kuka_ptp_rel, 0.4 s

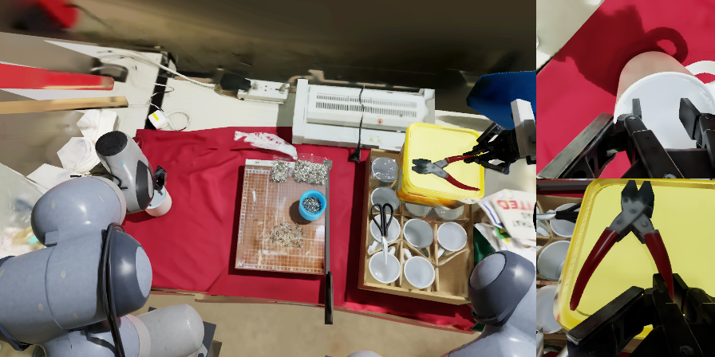R joints -39 38 20 -74 20 88 54, 624 -383 242, -12 63 -77, 98 21 1, 13. L joints 33 -1 -8 -155 -2 152 144, 364 426 71, -1 -1 -100, 89 -45 -1, 41. Camera 70 6 1212, 35 9 -93, 25 -97 0

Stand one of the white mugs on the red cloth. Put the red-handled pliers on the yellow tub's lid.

R: PTP_REL {A1 0.00, A2 0.32, A3 0.04, A4 0.56, A5 -0.13, A6 -0.38, A7 0.16}
R: GRIP(0.0)
L: PTP_REL {A1 -1.36, A2 0.24, A3 1.41, A4 0.29, A5 0.13, A6 -0.23, A7 -0.22}
L: GRIP(64.3)
